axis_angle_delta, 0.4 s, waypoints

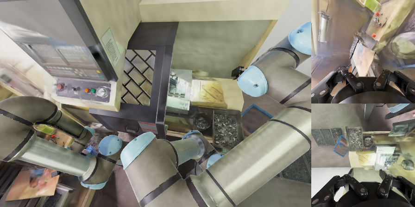R 374 -350 538, 47 -1 -88, 3 100 0, 88. L -210 699 84, -39 83 -39, 42 -22 -88, 88. Camera -116 -78 997, 53 21 -82, 22 -97 -11

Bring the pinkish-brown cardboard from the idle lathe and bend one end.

left position: 0.4 0.1 -2.2; rotation: 0.46 0.61 -0.64 14.4; gripper: 7.9
